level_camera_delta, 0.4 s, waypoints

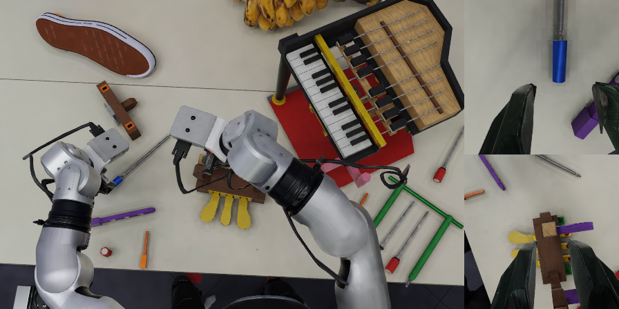R -37 733 240, -40 90 15, 33 0 94, 25. L -252 873 232, 10 99 10, 70 0 -72, 43. Camera 933, 0 95 31, 100 0 0

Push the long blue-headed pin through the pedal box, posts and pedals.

R500500500500500500501 L505548502500500500501
